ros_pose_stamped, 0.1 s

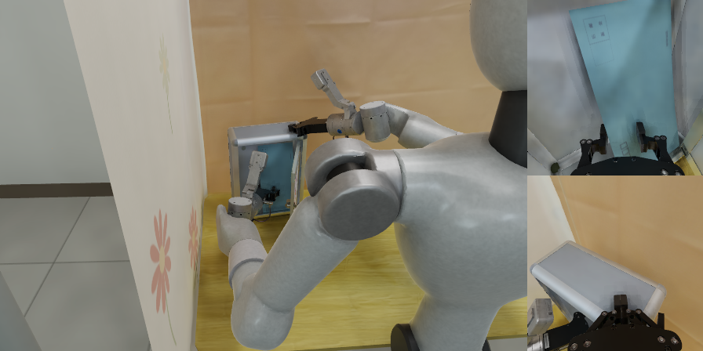R 564 234 296, 63 69 -35, 74 -67 0, 0. L 567 307 84, 90 -30 -31, -32 -95 0, 37. Camera -440 351 804, 83 -3 -55, -4 -100 0
right_pose: {position: {x: 0.5642, y: 0.2340, z: 0.2961}, orientation: {x: -0.753, y: -0.333, z: -0.519, w: 0.232}}
right_gripper: {position: 0.0000}
left_pose: {position: {x: 0.5668, y: 0.3070, z: 0.0837}, orientation: {x: 0.800, y: -0.131, z: 0.578, w: 0.093}}
left_gripper: {position: 0.0367}

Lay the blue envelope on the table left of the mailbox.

right_pose: {position: {x: 0.5633, y: 0.2320, z: 0.2864}, orientation: {x: -0.759, y: -0.336, z: -0.510, w: 0.227}}
left_pose: {position: {x: 0.5658, y: 0.3071, z: 0.0849}, orientation: {x: 0.800, y: -0.131, z: 0.578, w: 0.093}}
left_gripper: {position: 0.0217}
